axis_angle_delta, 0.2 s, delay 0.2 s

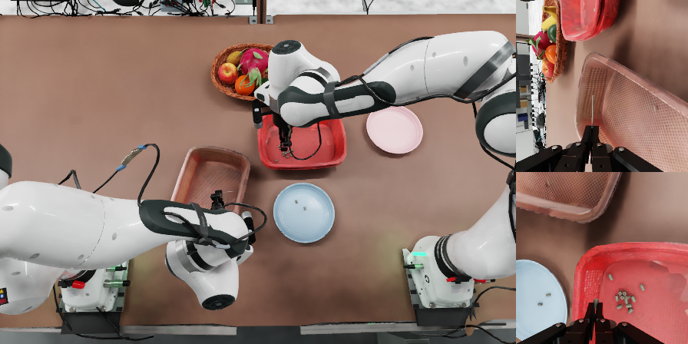R 344 -62 116, -28 -3 -96, 96 7 -28, 5. L 179 139 137, 82 8 -57, -57 -6 -82, 4. Camera -89 23 1049, 35 0 -94, -1 -100 0

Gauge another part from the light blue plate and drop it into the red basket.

right position: 2.3 -4.4 -4.2; rotation: 0.09 -0.98 0.19 7.9; gripper: 0.0
left position: 0.0 0.0 0.0; rotation: 0.03 0.47 0.88 0.1; gripper: 0.0
